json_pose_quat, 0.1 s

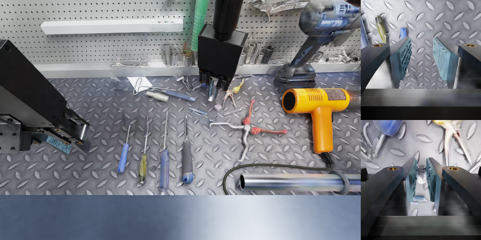R 487 -98 48, 18 -7 -98, -43 -90 -1, 12. L 255 201 147, 8 1 -100, 0 100 1, 28. Base. Head 0 55. Camera 112 0 434, 57 1 -82, 0 -100 -1
{"right": {"position": [0.487, -0.098, 0.048], "rotation": [0.015, 0.971, -0.220, 0.095], "gripper": 0.012}, "left": {"position": [0.255, 0.201, 0.147], "rotation": [0.041, 0.000, 0.999, 0.003], "gripper": 0.028}, "base": [0.000, 0.000, 0.000], "head": [-0.001, 0.961]}

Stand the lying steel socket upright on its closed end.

{"right": {"position": [0.489, -0.097, 0.048], "rotation": [0.026, 0.963, -0.214, 0.160], "gripper": 0.000}, "left": {"gripper": 0.030}, "head": [0.000, 0.959]}
